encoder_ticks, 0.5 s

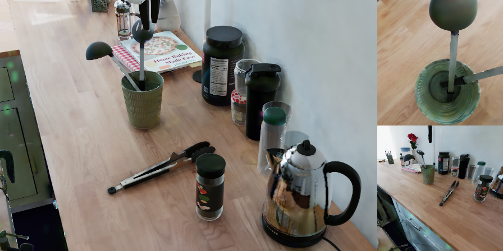R joints 14 6 -10 -81 2 87 -86, 581 52 330, -2 2 -100, 70 71 0, 46. Camera 154 -1156 893, 33 74 -58, 91 -41 0
2210,2115,1936,1122,2067,3034,1075,46

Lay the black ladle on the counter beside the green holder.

2210,2081,1937,972,2163,3059,1060,46
